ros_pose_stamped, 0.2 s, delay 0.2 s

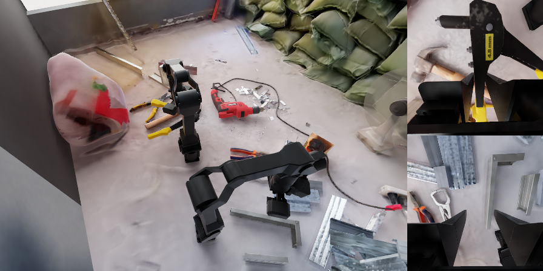R 238 -123 141, 0 0 -100, -38 -92 0, 52. L -20 380 92, 3 -5 -100, -58 -82 3, 16. Camera -39 -348 825, 11 60 -79, 98 -18 0
right_pose: {position: {x: 0.2377, y: -0.1229, z: 0.1406}, orientation: {x: 0.981, y: -0.195, z: -0.003, w: 0.000}}
right_gripper: {position: 0.0525}
left_pose: {position: {x: -0.0200, y: 0.3799, z: 0.0924}, orientation: {x: 0.953, y: -0.302, z: 0.020, w: 0.020}}
left_gripper: {position: 0.0163}

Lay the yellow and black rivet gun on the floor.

right_pose: {position: {x: 0.2378, y: -0.1229, z: 0.1407}, orientation: {x: 0.981, y: -0.195, z: -0.002, w: 0.000}}
right_gripper: {position: 0.0523}
left_pose: {position: {x: -0.1041, y: 0.3379, z: 0.0873}, orientation: {x: 0.995, y: -0.068, z: 0.057, w: 0.038}}
left_gripper: {position: 0.0000}
